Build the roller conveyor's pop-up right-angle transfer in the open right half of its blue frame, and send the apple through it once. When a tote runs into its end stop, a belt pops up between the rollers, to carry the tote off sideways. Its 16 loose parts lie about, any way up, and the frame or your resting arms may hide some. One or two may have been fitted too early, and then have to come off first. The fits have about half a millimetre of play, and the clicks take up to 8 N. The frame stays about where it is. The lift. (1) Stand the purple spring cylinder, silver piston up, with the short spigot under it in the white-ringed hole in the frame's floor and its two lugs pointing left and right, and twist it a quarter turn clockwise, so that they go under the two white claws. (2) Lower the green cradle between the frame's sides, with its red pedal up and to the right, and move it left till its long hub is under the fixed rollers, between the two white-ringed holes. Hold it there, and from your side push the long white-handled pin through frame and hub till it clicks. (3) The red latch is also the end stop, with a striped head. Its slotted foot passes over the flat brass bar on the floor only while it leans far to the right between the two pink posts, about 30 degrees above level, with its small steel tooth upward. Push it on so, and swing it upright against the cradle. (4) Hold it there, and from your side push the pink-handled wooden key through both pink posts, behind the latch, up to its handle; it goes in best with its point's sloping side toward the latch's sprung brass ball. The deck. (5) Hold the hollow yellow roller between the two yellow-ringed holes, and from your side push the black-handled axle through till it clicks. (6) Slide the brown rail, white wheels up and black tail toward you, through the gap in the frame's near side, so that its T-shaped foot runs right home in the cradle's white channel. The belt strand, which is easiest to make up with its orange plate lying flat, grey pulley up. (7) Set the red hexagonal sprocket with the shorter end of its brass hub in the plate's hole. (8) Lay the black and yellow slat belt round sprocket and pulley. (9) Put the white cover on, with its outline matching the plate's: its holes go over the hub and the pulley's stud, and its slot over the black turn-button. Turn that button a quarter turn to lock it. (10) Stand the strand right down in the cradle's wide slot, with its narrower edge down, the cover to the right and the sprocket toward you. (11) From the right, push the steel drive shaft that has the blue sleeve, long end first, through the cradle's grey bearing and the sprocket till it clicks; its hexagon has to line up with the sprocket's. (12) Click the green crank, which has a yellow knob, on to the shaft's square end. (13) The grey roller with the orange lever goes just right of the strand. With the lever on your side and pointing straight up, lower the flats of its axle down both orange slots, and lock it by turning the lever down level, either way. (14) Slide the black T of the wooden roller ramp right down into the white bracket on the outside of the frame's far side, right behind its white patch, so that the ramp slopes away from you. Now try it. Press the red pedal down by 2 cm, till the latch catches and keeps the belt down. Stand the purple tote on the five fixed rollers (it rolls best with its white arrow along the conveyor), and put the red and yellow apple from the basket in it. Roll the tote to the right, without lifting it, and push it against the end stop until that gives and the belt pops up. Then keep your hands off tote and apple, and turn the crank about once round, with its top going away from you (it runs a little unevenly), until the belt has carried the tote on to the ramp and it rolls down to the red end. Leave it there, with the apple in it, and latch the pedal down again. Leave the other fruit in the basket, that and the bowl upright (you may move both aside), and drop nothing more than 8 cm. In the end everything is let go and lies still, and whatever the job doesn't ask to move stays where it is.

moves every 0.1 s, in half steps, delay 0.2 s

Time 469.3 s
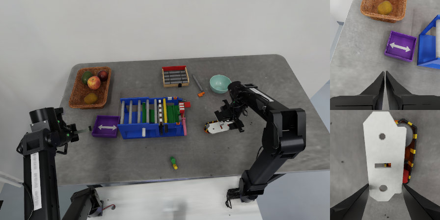C556 R576699364501600502475499597052 L413661334488583555597498524000

hold
R499500506
R496502511
R495504515
R496502511
R496502511502502500490
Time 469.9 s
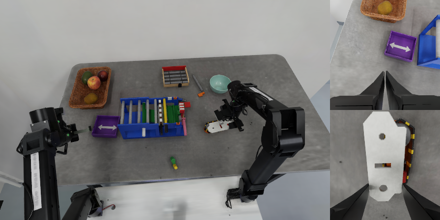C556 R576700365501600501475499597052 L413661334488583555597498524000

R496502513
R495504517
R495502515502504498490
R495502515
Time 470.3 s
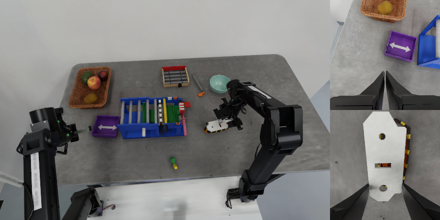C556 R575700367501600502475499597052 L413661334488583555597498524000

R495502515
R497504516
R498504514
R501502508
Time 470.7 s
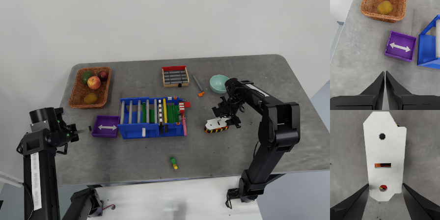C556 R574701369501600502476498597052 L413661334488583555597498524000

R501500504
hold
hold
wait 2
R501502504
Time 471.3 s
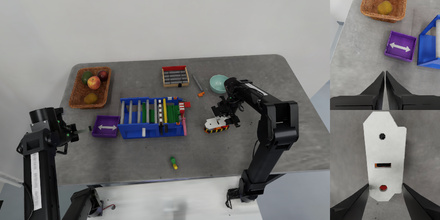C556 R574701371501600502476498597052 L413661334488583555597498524000

R503504505
R502508502
R502512502
R502516500
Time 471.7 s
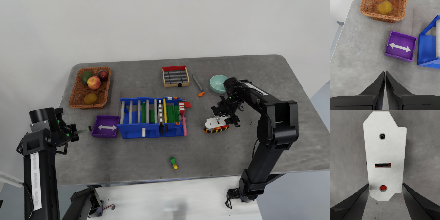C556 R574701371502600503476498597052 L413661334488583555597498524000

R503520496
R503516494
R500500500500500500490
R500500500
